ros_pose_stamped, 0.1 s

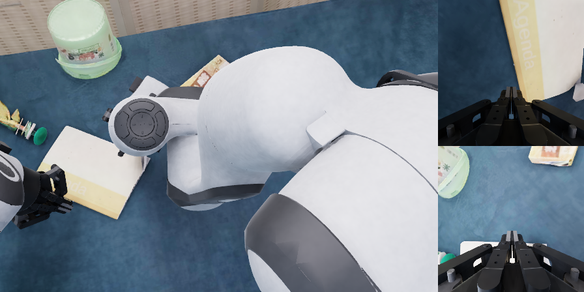R 582 85 80, 49 13 -86, -53 -74 -41, 1. L 457 235 69, 3 -32 -95, 64 -72 27, 1. Camera 119 3 859, 45 -10 -89, -21 -98 0
right_pose: {position: {x: 0.5818, y: 0.0847, z: 0.0798}, orientation: {x: -0.907, y: 0.329, z: -0.215, w: 0.151}}
right_gripper: {position: 0.0011}
left_pose: {position: {x: 0.4566, y: 0.2347, z: 0.0691}, orientation: {x: 0.926, y: 0.340, z: -0.041, w: 0.159}}
left_gripper: {position: 0.0013}

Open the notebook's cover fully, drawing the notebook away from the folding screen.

right_pose: {position: {x: 0.5869, y: 0.0895, z: 0.0688}, orientation: {x: -0.909, y: 0.315, z: -0.226, w: 0.153}}
right_gripper: {position: 0.0001}
left_pose: {position: {x: 0.4594, y: 0.2339, z: 0.0607}, orientation: {x: 0.910, y: 0.378, z: -0.051, w: 0.164}}
left_gripper: {position: 0.0004}
